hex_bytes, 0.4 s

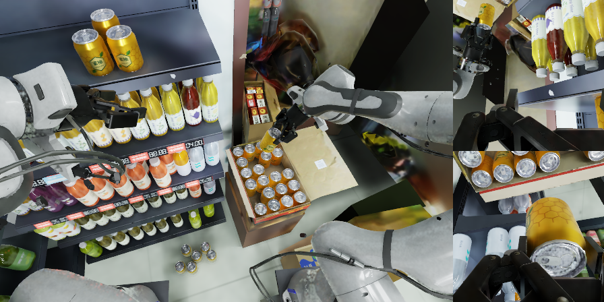R 192 780 583, -51 86 -10, 6 -7 -100, 64. L -211 385 375, 44 62 65, -83 1 55, 89. Camera 410, 0 84 55, 100 0 0

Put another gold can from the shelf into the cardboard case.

AF364FBEB99F8FCADFBB4823BC35587AD69A7A6000
